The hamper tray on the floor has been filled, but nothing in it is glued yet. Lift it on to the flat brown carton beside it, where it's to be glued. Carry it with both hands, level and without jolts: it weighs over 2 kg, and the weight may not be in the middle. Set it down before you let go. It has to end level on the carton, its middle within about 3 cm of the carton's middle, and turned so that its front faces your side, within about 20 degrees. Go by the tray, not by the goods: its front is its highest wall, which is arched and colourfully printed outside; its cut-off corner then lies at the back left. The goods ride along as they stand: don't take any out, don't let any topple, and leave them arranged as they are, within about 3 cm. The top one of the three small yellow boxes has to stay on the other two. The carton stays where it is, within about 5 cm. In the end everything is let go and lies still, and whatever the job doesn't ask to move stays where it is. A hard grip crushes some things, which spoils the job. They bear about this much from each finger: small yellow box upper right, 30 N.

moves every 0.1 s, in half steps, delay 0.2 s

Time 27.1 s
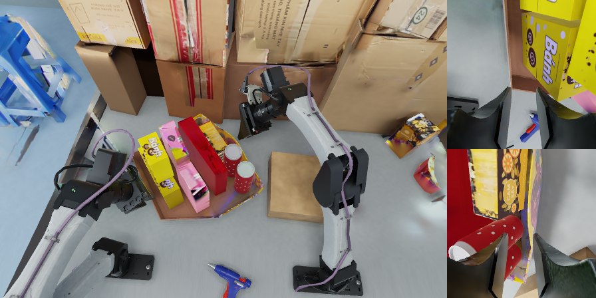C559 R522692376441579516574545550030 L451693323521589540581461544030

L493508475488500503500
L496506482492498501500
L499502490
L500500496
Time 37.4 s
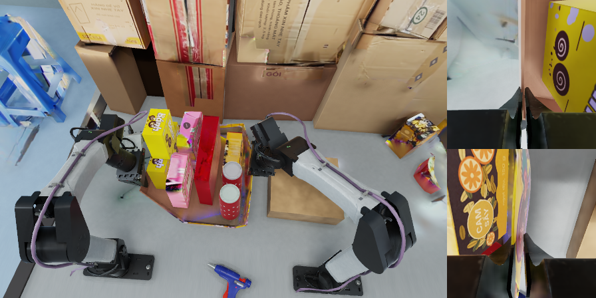C559 R527699347476588540595530493007 L446705341538592511592464487003

R487522510501506496493 L486498516505504505498
R485520512501506496493 L486498516505504505498
R490520513503506496493 L486498516505504505498
R492520513501506496493 L488498514505504505498
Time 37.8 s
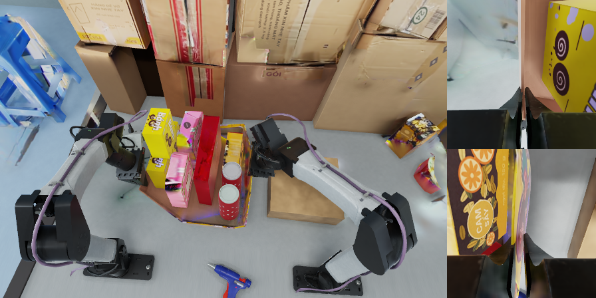C559 R527699347476588541595530491007 L446704342538592511592464486003

R494520515 L491498509505502505498
R496520513 L495500505
R497520510 L494500503
R497514510 L496500502
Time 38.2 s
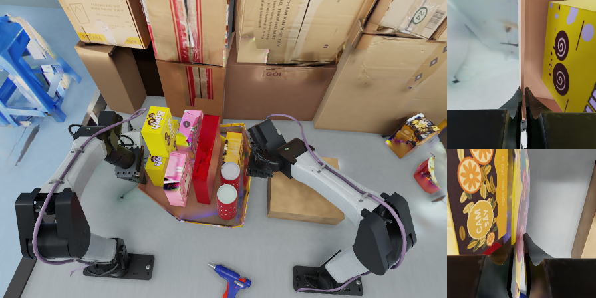C559 R526700347477588542595530489007 L445704343537592512592465484003

R499508508
R501502508
R503498506 L502498502
R503498506 L502498504
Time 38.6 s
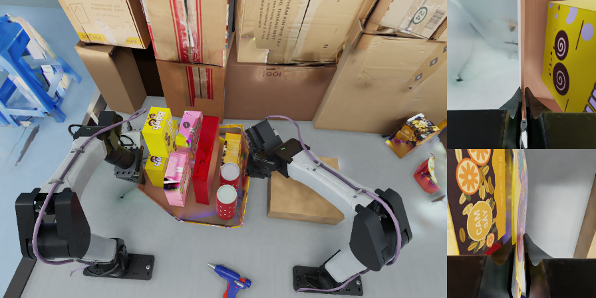C559 R526702347478589541595529488006 L444704343535593512593467485003

R503498506 L502498502
R503498506 L502498502
R500498504
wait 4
L502498500
R500498500
R499498494502502500494 L501498506500506498498
R501498488502508500494 L499498512500510500498
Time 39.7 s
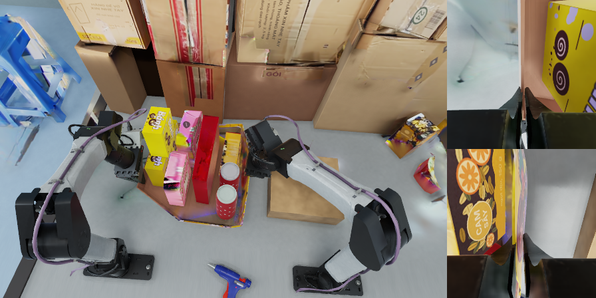C559 R526702348478588542595528489006 L444704344535593513593467484003

R500500480502514500494 L500498520500516500498
R500502470502522502495 L501502524498522498498
R501502458500528504495 L501506524496524499498
R502498451501530506496 L503506522496526497498
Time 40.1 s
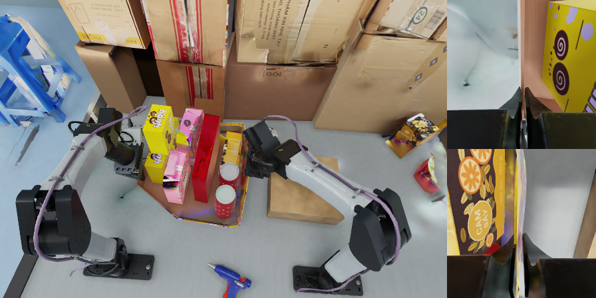C559 R525703348482588544596526487004 L443704348534593514593469479003

R502488449503530506496 L507504521495526495498
R502484451503530506496 L509500523497526492498
R504482453504530503496 L513502525495526493498
R504484453502532504496 L515504524495526493498
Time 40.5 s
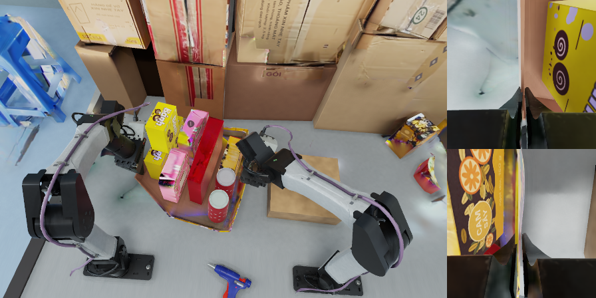C559 R523705343487588547593527475004 L442704353534594510590471467003

R506484449500532504496 L517506520493526493498
R506482449500530502496 L519506520491526493498
R508482451500530502496 L523504519491526493498
R508480453502530502496 L527504521491526493498
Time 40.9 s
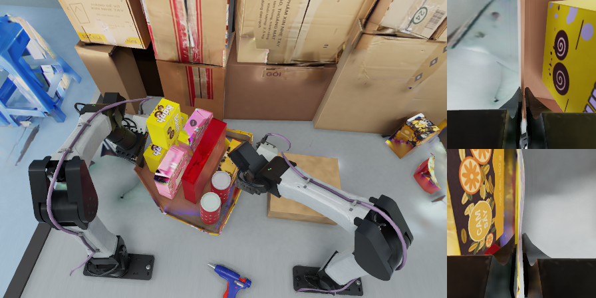C559 R521705338493587549589527463004 L442704359534594507585472455003

R509478455502530502496 L527504521491526491498
R509478457502528502496 L526504517491524491498
R512476464502522500496 L525506507489518491498
R514476470502520498496 L525506503491514491498
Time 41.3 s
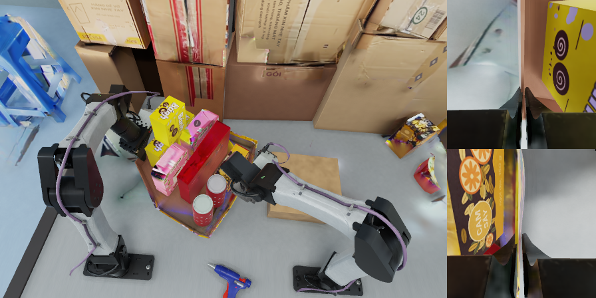C559 R519706333499587549583529452004 L443704364534594502578472444003

R515474474504518498496 L525504503491512491498
R515474478503518496496 L523504505491512491498
R516472482505516495496 L521504504491510491498
R516472484505514493496 L521506504491510491498
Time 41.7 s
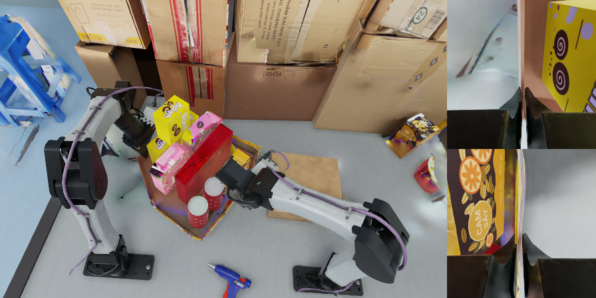C559 R517706330501588548579530446004 L445704367534594498574472439003

R516472484505514491496 L521506504491510491498
R519474488505512491496 L521506504491508491498
R521476493505510489495 L518506500493506491498
R522478497507508489495 L516508496493502493498
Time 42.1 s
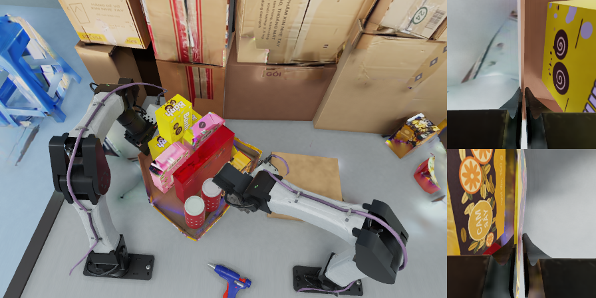C559 R516705327501588548575531441005 L445704368534594496570471435003

R522480497507506489495 L515508494493502493498
R522480499507506489495 L513508494493500493498
R524480501507506489495 L513508494493500493498
R522482501507504489495 L513508494493500493498
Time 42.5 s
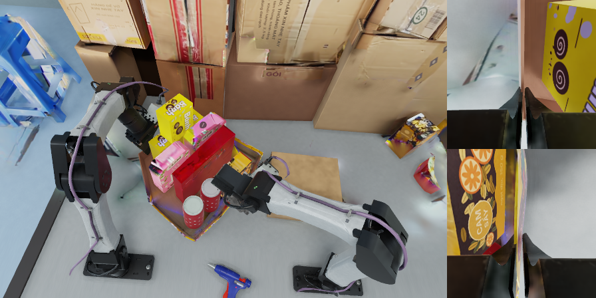C559 R516705327502588547574530440005 L446704369535594496569471434003

R523486503507504489495 L509508495493500495498
R519490504507502491495 L507506493494498497498
R517492506505502493495 L503504492494498499498
R515494506505502493495 L501502492494498501498
